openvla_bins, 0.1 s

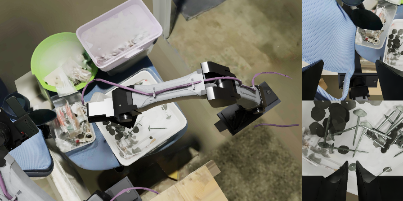R -72 67 962, -14 17 97, 33 -92 21, 12. L -343 87 706, -25 -16 96, 83 -55 13, 87. Camera 1022, 0 -24 -97

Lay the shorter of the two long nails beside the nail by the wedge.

125 128 131 128 131 132 35 128 128 128 128 128 128 255
